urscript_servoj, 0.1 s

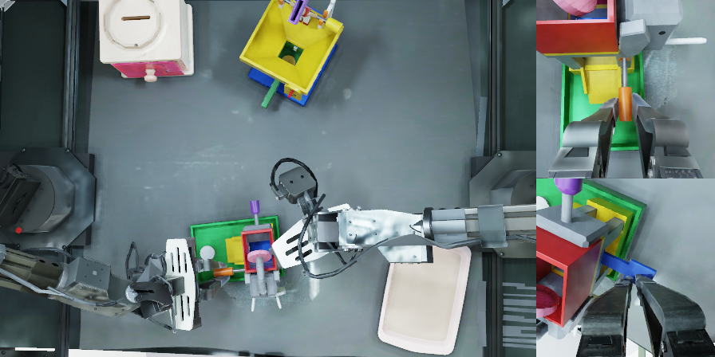R joints 5 9 20 10 41 63, -76 -32 91, -15 32 -94, 42 -84 -35, 0. L joints -30 2 41 38 28 113, -134 106 72, 5 -49 -87, -100 -10 0, 12. Camera 6 -4 876, 5 3 -100, 1 -100 -3
servoj([0.0879, 0.1616, 0.3479, 0.1806, 0.7107, 1.1003]) # right
rq_move(255) # right
servoj([-0.5207, 0.0275, 0.7124, 0.6690, 0.4909, 1.9709]) # left
rq_move(204) # left

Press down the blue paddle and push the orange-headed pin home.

servoj([0.0876, 0.1673, 0.3433, 0.1773, 0.7234, 1.1025]) # right
servoj([-0.5105, 0.0319, 0.7058, 0.6650, 0.4836, 1.9808]) # left
rq_move(255) # left
